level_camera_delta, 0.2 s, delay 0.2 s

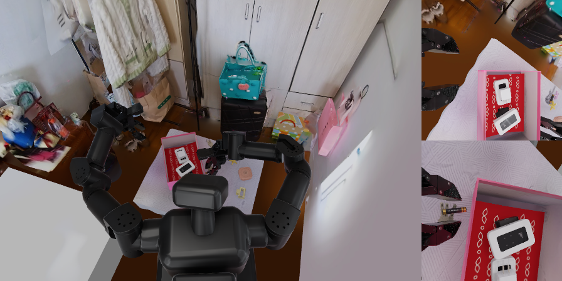R -2 1261 603, -32 94 -12, -35 0 94, 11. L -352 1134 759, 41 90 10, 22 0 -97, 25. Camera 1304, 0 84 54, 100 -1 0

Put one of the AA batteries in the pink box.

R486413517503505507489 L500500500500500500501
